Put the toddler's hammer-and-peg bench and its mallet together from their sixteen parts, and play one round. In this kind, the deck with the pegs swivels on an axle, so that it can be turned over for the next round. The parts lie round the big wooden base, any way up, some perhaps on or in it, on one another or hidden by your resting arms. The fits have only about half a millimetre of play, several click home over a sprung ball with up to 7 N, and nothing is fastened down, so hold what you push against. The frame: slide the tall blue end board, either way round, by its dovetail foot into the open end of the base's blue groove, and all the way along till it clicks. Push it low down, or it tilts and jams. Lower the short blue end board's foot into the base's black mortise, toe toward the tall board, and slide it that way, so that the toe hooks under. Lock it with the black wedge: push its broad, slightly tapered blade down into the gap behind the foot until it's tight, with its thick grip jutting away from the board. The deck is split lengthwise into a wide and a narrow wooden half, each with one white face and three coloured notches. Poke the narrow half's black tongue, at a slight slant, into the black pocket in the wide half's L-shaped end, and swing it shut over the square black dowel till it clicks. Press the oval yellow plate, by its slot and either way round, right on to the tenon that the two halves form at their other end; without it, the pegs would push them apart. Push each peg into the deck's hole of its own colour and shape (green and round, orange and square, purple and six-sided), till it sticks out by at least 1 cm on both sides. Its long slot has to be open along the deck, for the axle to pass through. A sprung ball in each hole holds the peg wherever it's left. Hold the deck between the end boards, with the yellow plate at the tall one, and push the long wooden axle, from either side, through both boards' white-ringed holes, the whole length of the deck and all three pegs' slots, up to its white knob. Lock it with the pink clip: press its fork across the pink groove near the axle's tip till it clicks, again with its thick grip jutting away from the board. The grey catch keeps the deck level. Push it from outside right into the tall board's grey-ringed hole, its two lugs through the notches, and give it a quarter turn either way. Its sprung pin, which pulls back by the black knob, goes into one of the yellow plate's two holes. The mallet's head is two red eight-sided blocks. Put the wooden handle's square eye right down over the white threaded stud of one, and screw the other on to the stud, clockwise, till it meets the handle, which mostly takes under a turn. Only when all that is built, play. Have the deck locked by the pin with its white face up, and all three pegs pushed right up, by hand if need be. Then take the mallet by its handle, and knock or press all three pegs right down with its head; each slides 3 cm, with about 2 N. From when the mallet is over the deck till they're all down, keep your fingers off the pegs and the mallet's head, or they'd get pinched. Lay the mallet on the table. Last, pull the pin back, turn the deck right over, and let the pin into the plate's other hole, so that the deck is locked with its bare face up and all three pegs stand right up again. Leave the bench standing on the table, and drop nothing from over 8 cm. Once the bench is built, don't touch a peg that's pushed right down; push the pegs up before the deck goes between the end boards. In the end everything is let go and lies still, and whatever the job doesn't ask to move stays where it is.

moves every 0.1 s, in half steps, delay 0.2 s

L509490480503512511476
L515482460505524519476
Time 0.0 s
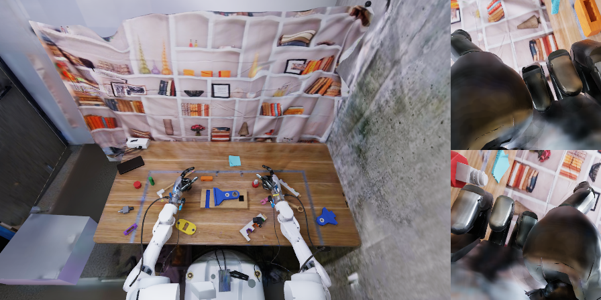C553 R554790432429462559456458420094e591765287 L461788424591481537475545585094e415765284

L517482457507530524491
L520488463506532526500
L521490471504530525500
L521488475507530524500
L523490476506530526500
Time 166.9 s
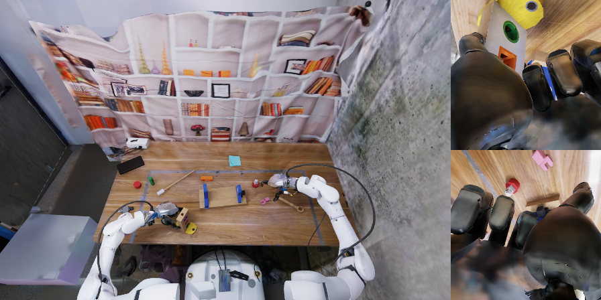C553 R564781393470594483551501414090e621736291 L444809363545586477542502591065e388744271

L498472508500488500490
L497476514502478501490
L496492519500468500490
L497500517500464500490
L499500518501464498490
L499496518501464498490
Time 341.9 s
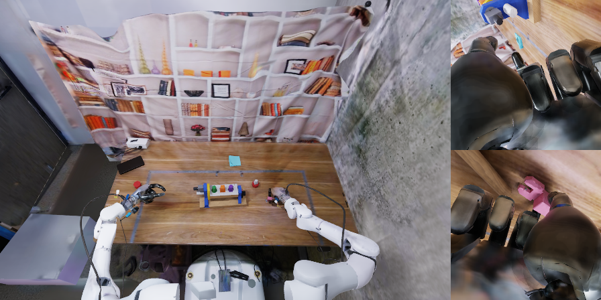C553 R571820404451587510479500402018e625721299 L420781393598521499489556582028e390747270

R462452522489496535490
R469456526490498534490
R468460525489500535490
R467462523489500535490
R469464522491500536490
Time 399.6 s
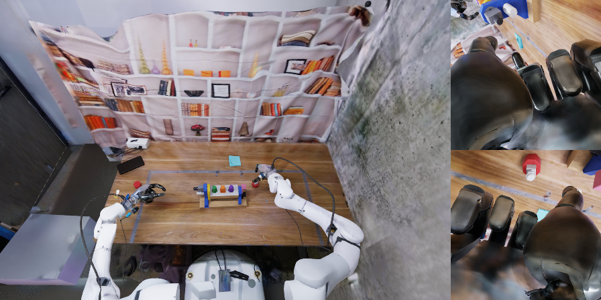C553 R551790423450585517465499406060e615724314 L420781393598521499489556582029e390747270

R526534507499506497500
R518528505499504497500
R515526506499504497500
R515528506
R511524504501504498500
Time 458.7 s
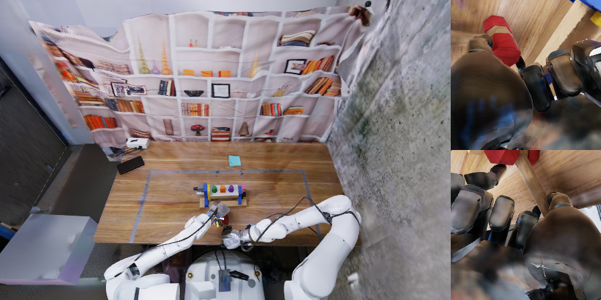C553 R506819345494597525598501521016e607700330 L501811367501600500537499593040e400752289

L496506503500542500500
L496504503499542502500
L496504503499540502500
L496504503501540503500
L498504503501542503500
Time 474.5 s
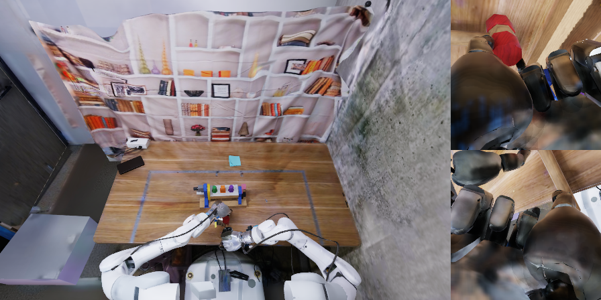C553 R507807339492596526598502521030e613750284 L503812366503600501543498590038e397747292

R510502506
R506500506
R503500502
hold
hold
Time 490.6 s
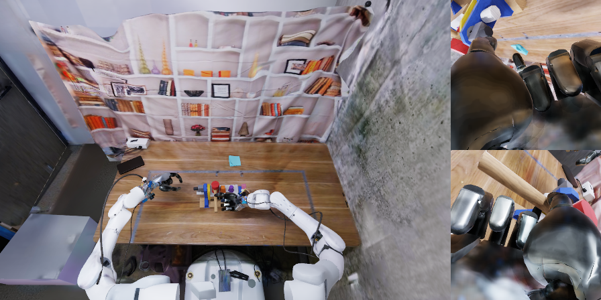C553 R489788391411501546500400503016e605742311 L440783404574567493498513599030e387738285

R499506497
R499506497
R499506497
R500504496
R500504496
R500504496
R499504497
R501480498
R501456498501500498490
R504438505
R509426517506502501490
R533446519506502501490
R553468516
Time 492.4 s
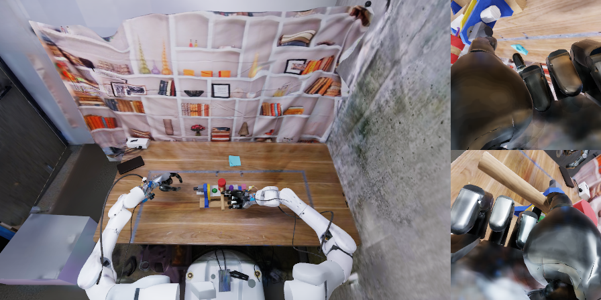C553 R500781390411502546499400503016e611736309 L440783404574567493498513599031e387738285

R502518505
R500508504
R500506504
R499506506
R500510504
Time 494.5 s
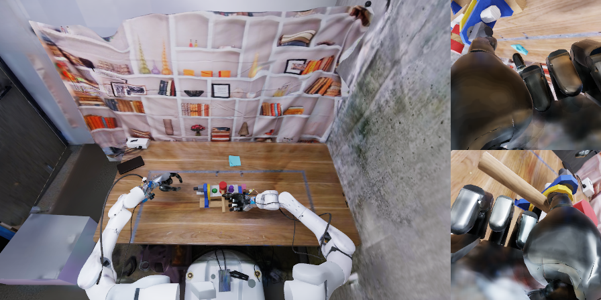C553 R500788390411503546499400504016e612737308 L440783404574567493498513599031e387738285

R521442516
R541462513
R555478512
R555482512
R542498512
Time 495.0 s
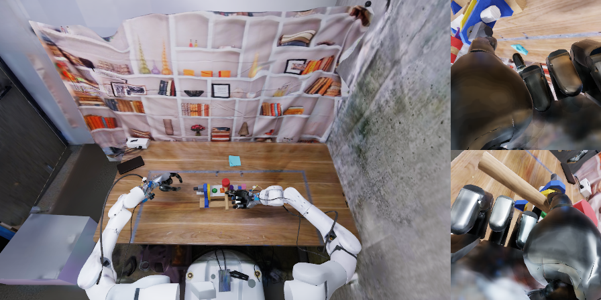C553 R506779390411504546498400503016e615732308 L440783404574567493498513599031e387738285

R526510510
R509514505
R503514506
R502516505
R498516503
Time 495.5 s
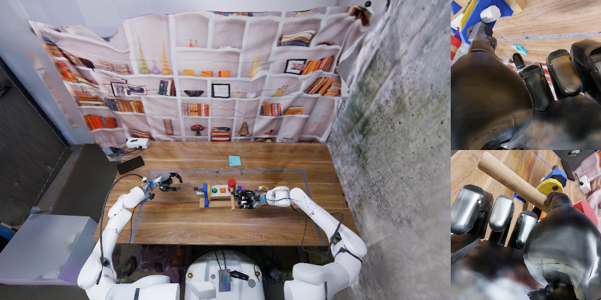C553 R512783391411503546497400502016e617731305 L440783404574567493498513599031e387738285

R498514503
R498512503
R496508503
R496506503
R496506503
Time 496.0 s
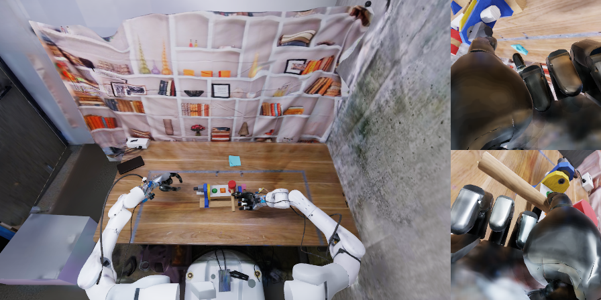C553 R513788391411504546497400503016e616732305 L440783404574567493498513599031e387738285

R498508503
R499506502
R500506500
R500504500
R500504500
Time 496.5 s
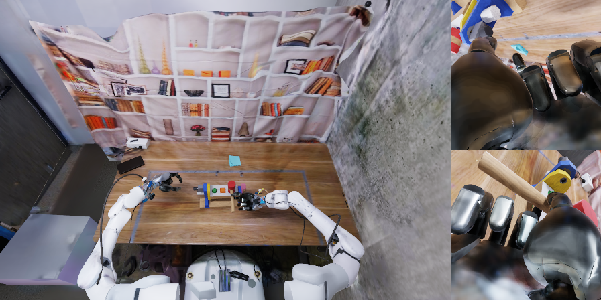C553 R512788391411502546499400502016e616733305 L440783404574567493498513599031e387738285

R500504500
R500504500
R500504500
R500504500
R500504500
R500488500
R500472500
R501458503
R501446507
R524452495516498493490
R548464476527494485490
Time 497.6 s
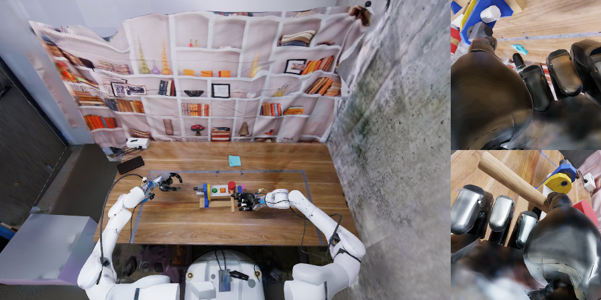C553 R512785390411504546498400504016e618731303 L440783404574567493498513599031e387738285

R543476476521496487490
R546484480521496487490
R556490486527494481490
R569496488530492475490
R566498489530490475490
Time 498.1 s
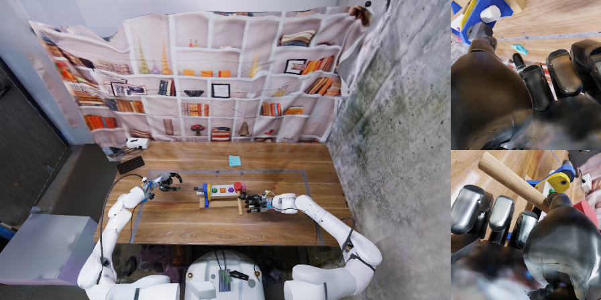C553 R525782385410509543483403484016e625722295 L440783404574567493498513599031e387738285

R566502493527490476490e519460458
R566504496525490475490e514462462
R566506500524492474490
R565510502525492472490
R563512506523490471490
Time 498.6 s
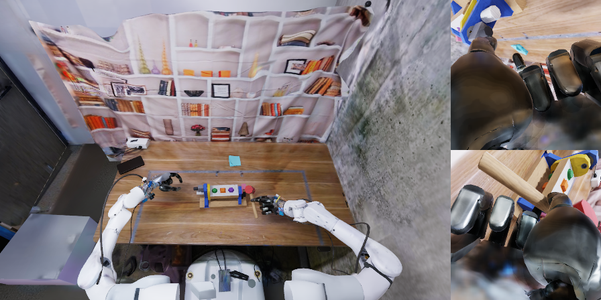C553 R543785383410521539463416460016e630713285 L440783404574567493498513599031e387738285

R563514506520490472490
R538506505511494484490
R537508507511496485490e501514482
R550512514515492477490e501512482
R537504512511496484490
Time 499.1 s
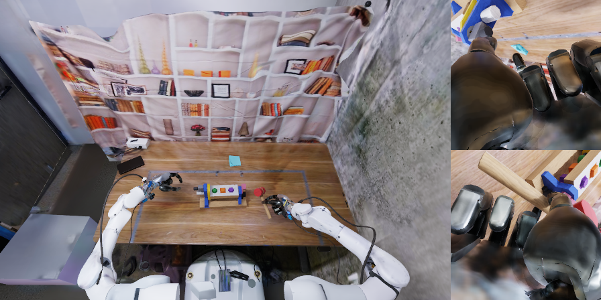C553 R557790384414535536450433446016e631711278 L440783404574567493498513599031e387738285

R534506512510496483490
R548514520515494474490e499518490
R539508517511494481490e498532487
R532512513506496485490
R545512525511494476490
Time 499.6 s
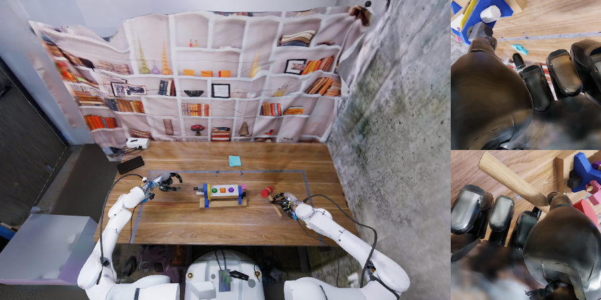C553 R569796387421549536440450438016e631714276 L440783404574567493498513599031e387738285

R539508524511496481490e497522498
R537512523509496480490e495536497
R542518528509496475490
R532512525508496482490
R533514527506498481490e492534507
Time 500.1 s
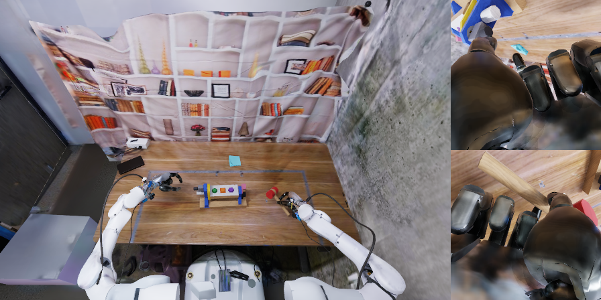C553 R581802391431563537434468432016e630720275 L440783404574567493498513599031e387738285

R545520534508496473490e488546509
R532516529506498481490
R529520530505498482490
R537522537505498478490
R535522536505498480490e483538518
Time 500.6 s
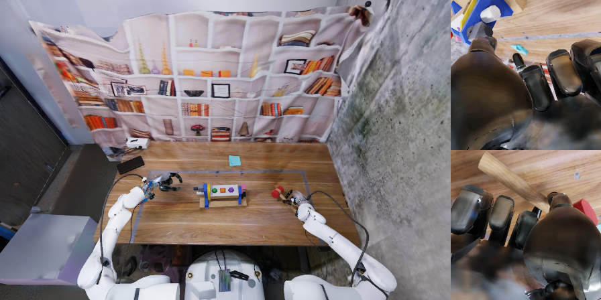C553 R591808397445574539431485429016e628727278 L440783404574567493498513599031e387738285

R523520533503498486490e481538517
R515516531503500490490
R512512527502500492490
R509506525502500492490
R508502523503500495490
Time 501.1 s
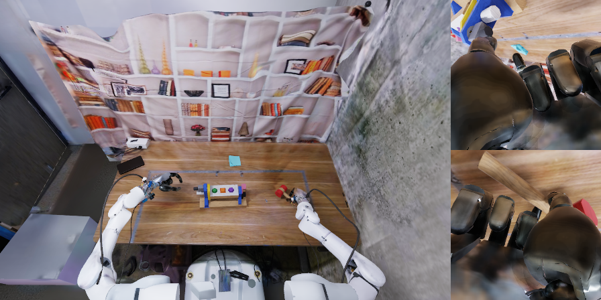C553 R599815403456580540430497428016e625733281 L440783404574567493498513599031e387738285

R503500520502500497490
R503498520502500497490
R503498520502500497490
R505498519504500497490
R505498519504498497490
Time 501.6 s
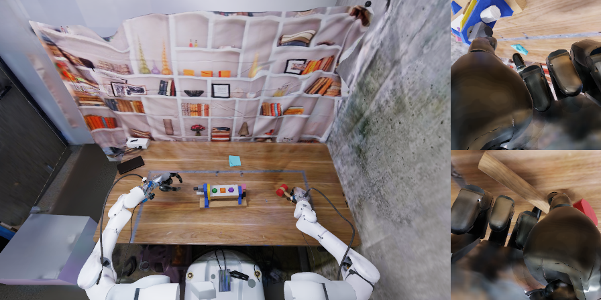C553 R601817406460582540430501429016e623736284 L440783404574567493498513599031e387738285

R501494514
R498490512e496508500
R495488509e496508500
R495490509
R496490507
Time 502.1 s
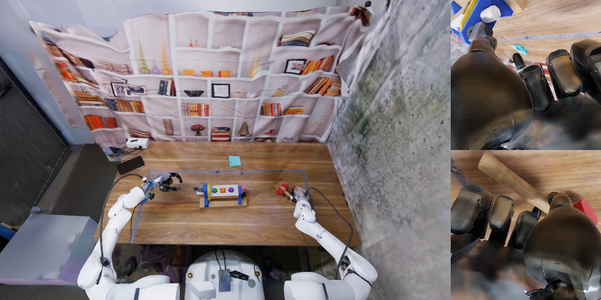C553 R602818407461583541430503428016e622737285 L440783404574567493498513599031e387738285

R497488510
R498488508
R499492506
R498496503
hold
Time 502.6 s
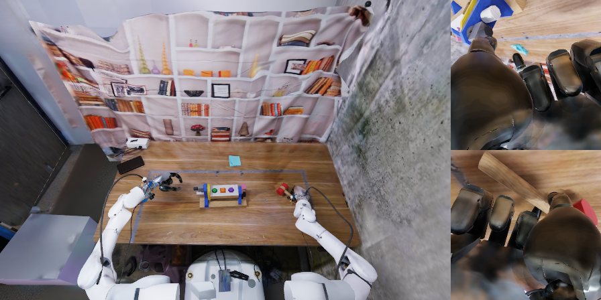C553 R602817408461582541430503428016e622738285 L440783404574567493498513599031e387738285

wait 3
R500510500
R500518500
R499524497497500501490
R499522497
R500514500
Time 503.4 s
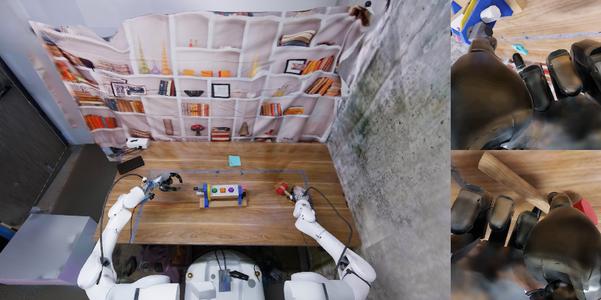C553 R602820408460582541431502428016e621738285 L440783404574567493498513599031e387738285

R500514500
R500516500
R500518500
R501512498
R501504498
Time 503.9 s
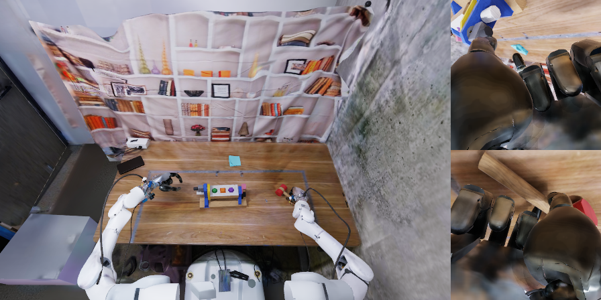C553 R601823408460582540431502428016e620740285 L440783404574567493498513599031e387738285

R501504498
R501504498
R501504498
R499504497
R499504497
R499504497
R499504497
R501504498
hold
R499502497498500499515
R499502497498500499515
R499502497500500500513
hold
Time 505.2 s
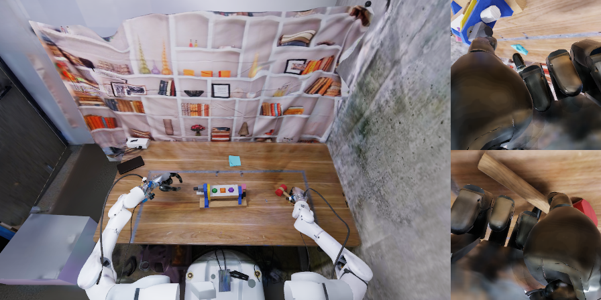C553 R602824408461583540431502428025e620740285 L440783404574567493498513599031e387738285

hold
hold
hold
R506484497 L528512499503500486500
R510470490 L556522499508498473500
R513474493 L544526495505500478500
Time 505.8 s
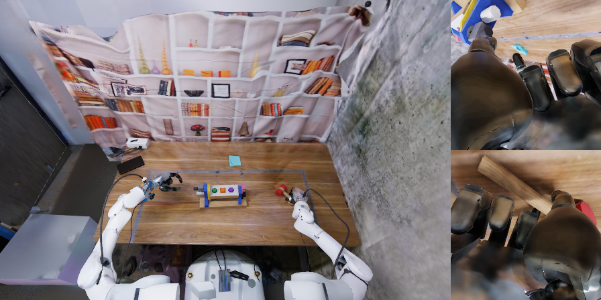C553 R601823408460582540431501428027e621739285 L442783405576565494498512599031e388740285

R512472491 L541526493505498480500
R512470486 L548518497508496473500
R496462470505492487540 L541518493505498480500
R476462452513484477540 L515516494499498493500
R472482459508486486540 L496502503
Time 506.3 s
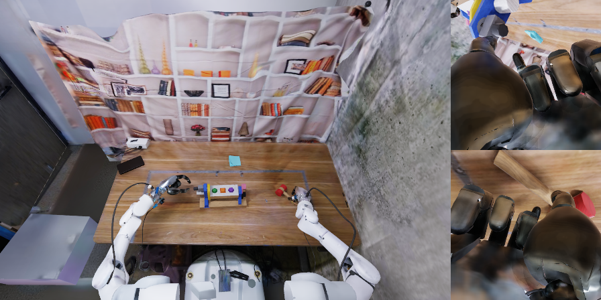C553 R604814405463583542432506427046e624735282 L454788403588548498499506600031e395749285

R473492462507484483529
R472482468512480475517e504502472
R457486462513478473505e500506470
R454500456511480476500
R455498461513478473500
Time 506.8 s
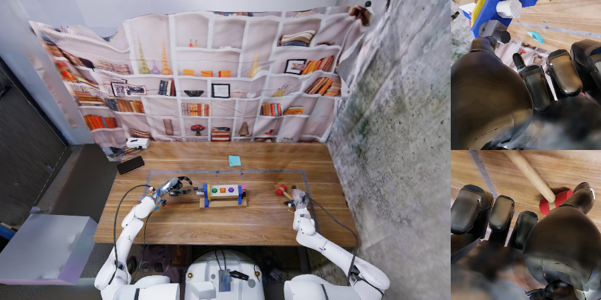C553 R596808397472584546447527419091e627731276 L454788404588548499498506600031e396750285

R458498465511476472500
R458502468511478472500
R460500473513478473500e494518483
R457502474512478475500e492522482
R462510470510480474500
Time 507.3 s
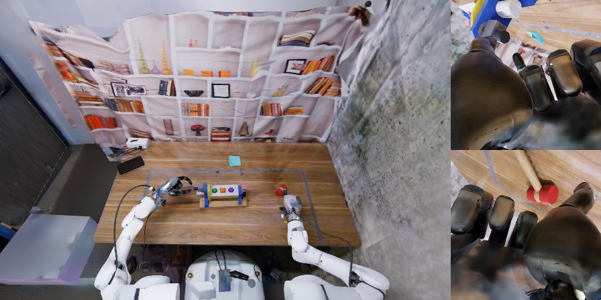C553 R586803392484582555474550417091e626732273 L454788404588548499498506600031e396750285

R465510473510480474500
R464510478512480475500
R464508482513480473500
R466510483511480472500
R467510486511480472500e490520485
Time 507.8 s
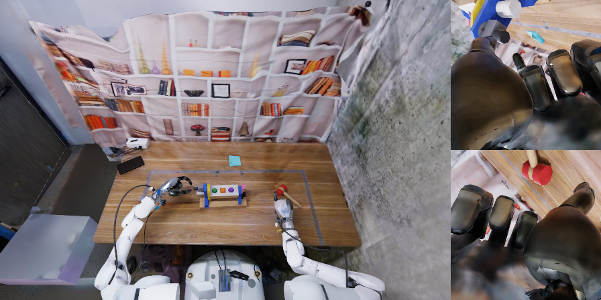C553 R576802387492577563503564423091e625736271 L454788404588548499498506600031e396750285

R466508488513480473500e490520485
R470512488513480473500
R469512490513480473500
R469510494513480473500
R467510498514480471500
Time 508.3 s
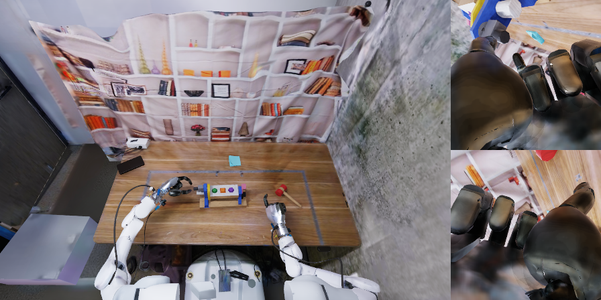C553 R565801385498568573536569437091e623741269 L454788404588548499498506600031e396750285

R468510500514480471500
R468510500513480473500
R469508503514480471500
R468510505514480471500
R470512508514480471500
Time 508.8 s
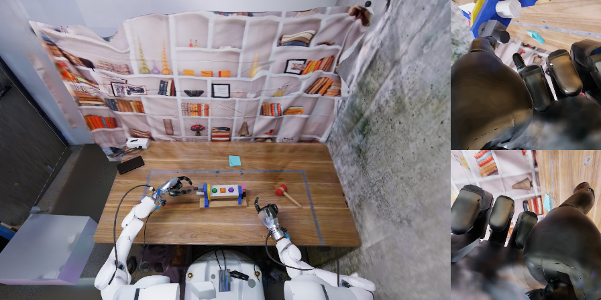C553 R556802384499559581561565454091e621743271 L454788404588548499498506600031e396750285

R469510510516480472500e490514506
R468508512516478472500e489514508
R470510513516480472500
R471510516516480472500
R469510519516480472500
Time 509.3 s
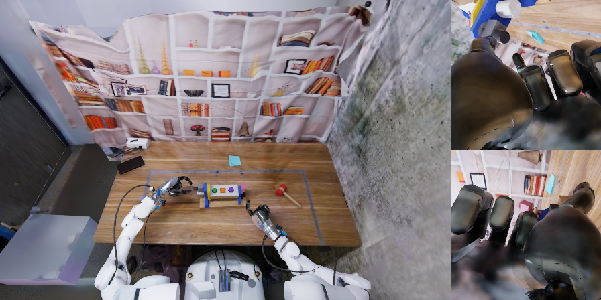C553 R547804385496548588583551476091e619746273 L454788404588548499498506600031e396750285

R468512524516480472500
R470514525514482476500
R482510520509488484500
R488510518506492490500
R489510516506492490500
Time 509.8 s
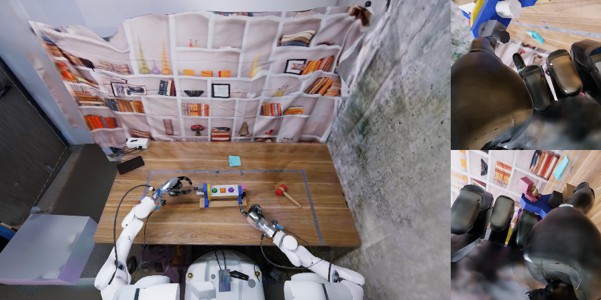C553 R539806389490538592594534496091e616748278 L454788404588548499498506600031e396750285

R489510516505494491500
R492508514505496491500
R491508511504494493500
R491510511504494493500
R492508514504496493500
